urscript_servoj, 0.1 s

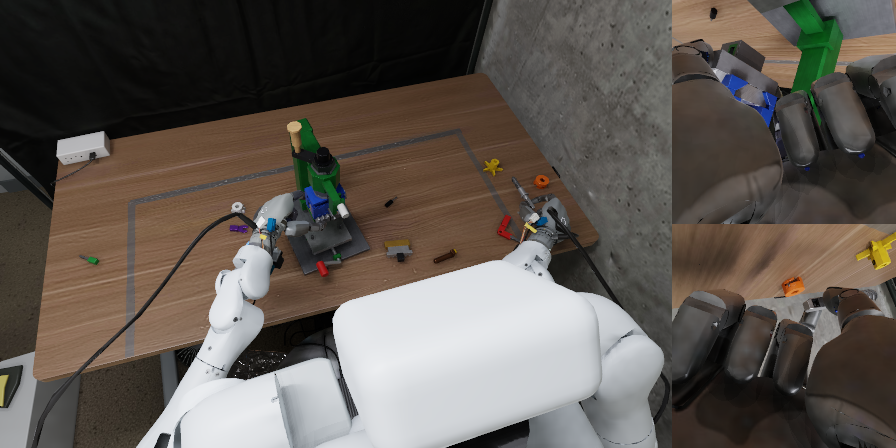R joints -88 -19 14 -123 -9 -45 -35, 411 -548 82, 72 -9 -69, 9 100 -3, 5, tips -55 -157 227, -54 -169 229, -30 -144 134, -9 -147 131, 10 -154 122. L joints 64 38 23 -133 29 26 -17, 473 18 153, 10 -65 -76, 98 18 -3, 56, tips -67 136 225, -68 208 227, -30 153 127, -9 155 124, 10 161 115. Camera -82 119 993, 52 -14 -84, -27 -96 0
servoj([-1.5293, -0.3256, 0.2426, -2.1543, -0.1573, -0.7876, -0.6101]) # right
rq_move(243) # right
set_thumb([-0.055, -0.157, 0.227]) # right
set_index([-0.054, -0.169, 0.229]) # right
set_middle([-0.030, -0.144, 0.134]) # right
set_ring([-0.009, -0.147, 0.131]) # right
set_little([0.010, -0.154, 0.122]) # right
servoj([1.1133, 0.6703, 0.4096, -2.3136, 0.5045, 0.4478, -0.2883]) # left
rq_move(104) # left
set_thumb([-0.067, 0.136, 0.225]) # left
set_index([-0.068, 0.208, 0.227]) # left
set_middle([-0.030, 0.153, 0.127]) # left
set_ring([-0.009, 0.155, 0.124]) # left
set_little([0.010, 0.161, 0.115]) # left

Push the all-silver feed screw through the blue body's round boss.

servoj([-1.6768, -0.4174, 0.2293, -2.1683, -0.1970, -0.5064, -0.5846]) # right
rq_move(255) # right
rq_move(220) # left
set_index([-0.069, 0.208, 0.227]) # left
